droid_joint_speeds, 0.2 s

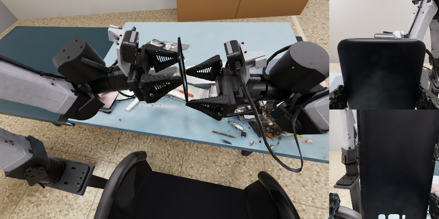R joints 47 116 51 74 -52 8, 224 35 180, -16 99 7, 99 16 -2, 90. L joints -39 93 28 76 40 -8, 232 67 224, 16 -98 15, -99 -16 2, 68. Camera 1 17 452, 49 21 -85, 21 -97 -12

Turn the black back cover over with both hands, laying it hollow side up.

[0.00, -0.01, 0.00, 0.00, 0.00, 0.00, 0.04, 0.01, 0.01, 0.01, -0.02, 0.03, 0.03, 0.36]
